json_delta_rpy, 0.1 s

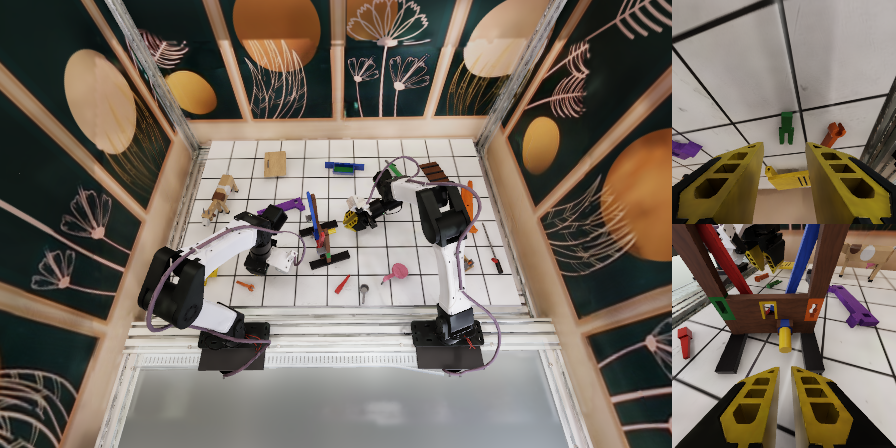R 343 -27 53, -27 86 -43, 95 30 0, 10. L 208 241 57, 6 18 -98, -97 25 -2, 38. Camera -182 3 951, 51 1 -86, -1 -100 -1

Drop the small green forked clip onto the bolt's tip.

{"right": {"position": {"x": 0.3, "y": 0.0, "z": 0.1}}, "left": {"position": {"x": -0.4, "y": 0.0, "z": -0.2}}}
